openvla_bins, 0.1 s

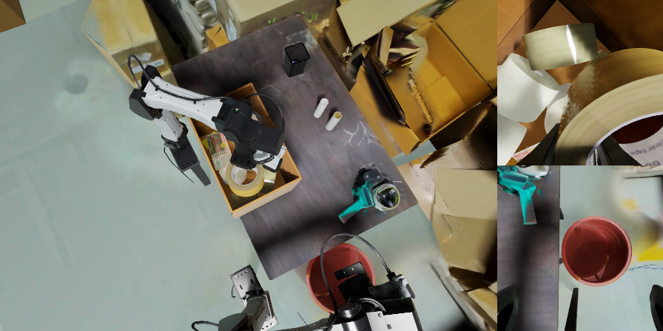R 282 296 694, 42 2 91, 45 87 -23, 98. L 7 -9 861, 13 42 90, -36 87 -35, 25. Camera 1047, 0 -24 -97

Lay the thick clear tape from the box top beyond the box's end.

128 128 128 128 128 128 255 128 128 128 128 128 128 0
